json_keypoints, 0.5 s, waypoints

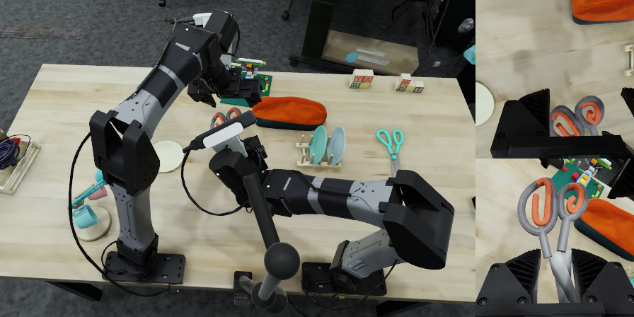R 278 31 172, 89 18 -42, 35 -86 36, 37. L 388 50 214, 30 -24 -92, -14 -97 21, 93. Camera -196 0 869, 53 3 -85, 6 -100 0
{"right": {"points": [172.0, 9.3, 223.0, 268.5, 55.8, 161.8, 288.5, 6.6, 182.5]}, "left": {"points": [352.4, 79.0, 324.6, 380.4, -4.7, 225.5, 395.7, 105.2, 201.9]}}

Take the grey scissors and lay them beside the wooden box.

{"right": {"points": [177.8, 6.2, 214.3, 284.3, 26.7, 162.1, 289.8, 9.4, 170.4]}, "left": {"points": [355.6, 74.3, 326.7, 383.9, -10.3, 228.4, 399.7, 99.3, 204.0]}}
